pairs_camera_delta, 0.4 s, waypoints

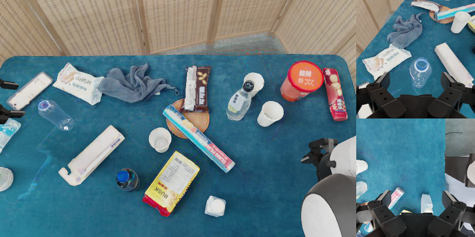R 275 136 527, 0 38 92, -9 92 -38, 85. L -447 -52 702, 59 3 81, 41 85 -33, 85. Camera 856, 0 -36 -93

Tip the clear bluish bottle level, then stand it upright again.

L: position x=+1 y=+1 z=+0 rotation rx=+0.3 ry=+0.1 rz=+0.1 grip=-1
